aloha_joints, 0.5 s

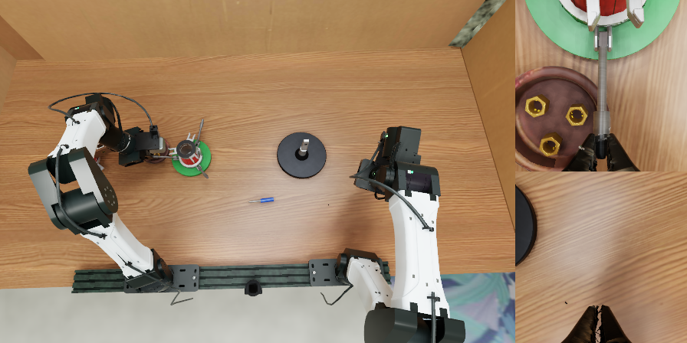R joints -12 64 55 -63 2 7, 223 -304 174, 31 -10 -95, -34 -94 -1, 0. L joints 18 117 82 -60 18 103, 352 306 58, 1 -31 -95, -100 -9 2, 9. Camera 4 -19 907, 32 0 -95, -3 -100 -1
[0.313, 2.034, 1.427, -1.053, 0.311, 1.794, 0.09, -0.201, 1.111, 0.955, -1.096, 0.039, 0.127, 0.00]

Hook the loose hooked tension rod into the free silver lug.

[0.156, 1.938, 1.381, -1.039, 0.027, 1.611, 0.00, -0.201, 1.111, 0.955, -1.096, 0.039, 0.127, 0.00]
